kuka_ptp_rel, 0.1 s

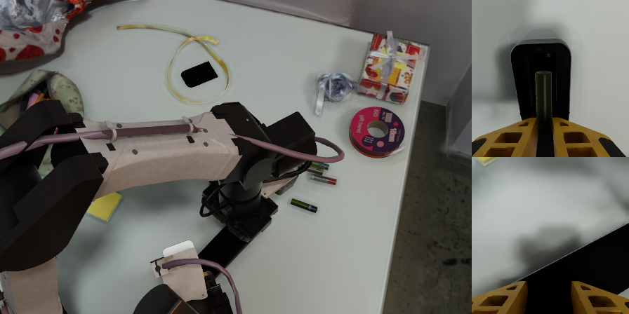R joints 74 60 7 4 26 25, 134 21 27, 59 44 -68, 62 -79 2, 31. L joints -41 104 70 -55 0 -15, 244 -31 51, 1 0 -100, -44 -90 -1, 9. Camera -76 -125 841, 47 15 -87, 30 -96 0

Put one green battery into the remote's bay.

R: GRIP(30.3)
L: GRIP(0.0)
